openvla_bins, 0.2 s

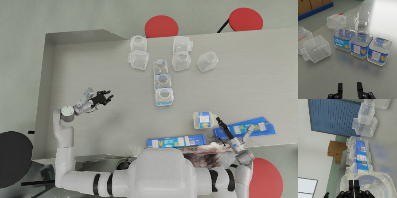R 416 121 1136, -48 -83 29, 19 22 96, 2. L -233 -26 1121, 74 -42 53, 61 75 -26, 27. Camera 1279, -1 -32 -95

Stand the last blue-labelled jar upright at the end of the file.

115 126 120 144 150 78 0 128 128 128 128 128 128 100
